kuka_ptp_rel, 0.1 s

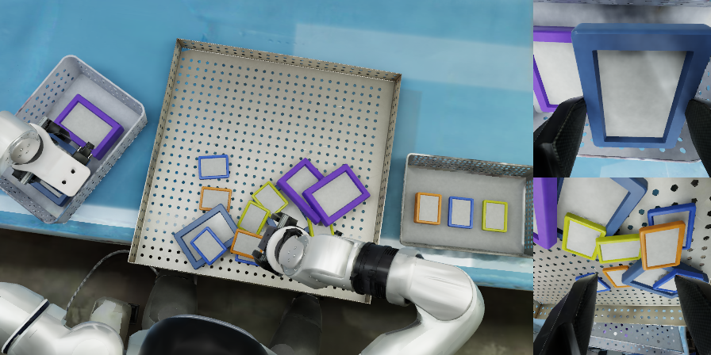R joints -102 -51 103 -33 -83 -39 18, 214 -15 82, 20 38 -90, -97 21 -13, 55. L joints -91 93 -113 19 -6 -29 -55, 242 343 95, 6 7 -100, -93 36 -3, 65. Camera 135 -35 966, 19 5 -98, 25 -97 0

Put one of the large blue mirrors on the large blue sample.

R: PTP_REL {A1 0.18, A2 1.11, A3 0.10, A4 -0.14, A5 -0.54, A6 0.01, A7 0.58}
R: GRIP(55.0)
L: PTP_REL {A1 0.68, A2 -0.32, A3 -0.29, A4 0.94, A5 0.29, A6 -0.50, A7 0.98}
L: GRIP(51.6)
